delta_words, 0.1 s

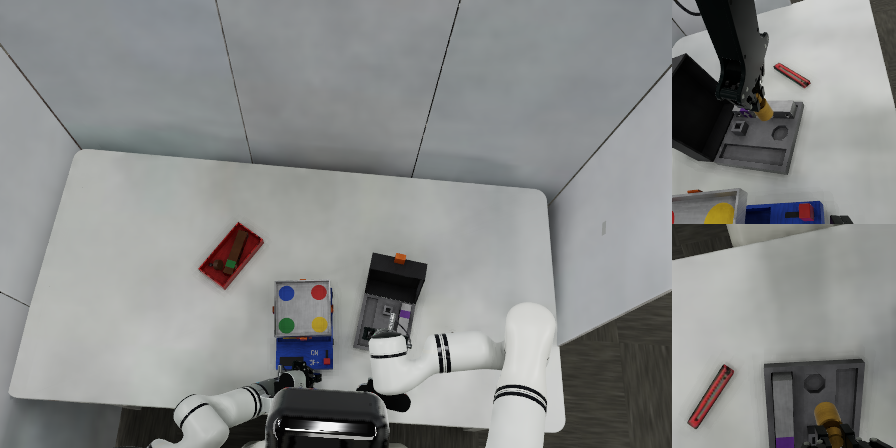R 105 1219 238, 6 95 30, -98 0 21, 15. L -39 1241 152, 55 78 30, 1 36 -93, 2. Camera 1323, 0 93 37, 100 0 0

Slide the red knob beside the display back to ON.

R right 0 close 12 L right 5 down 8 away 5 tipaway 0 close 1
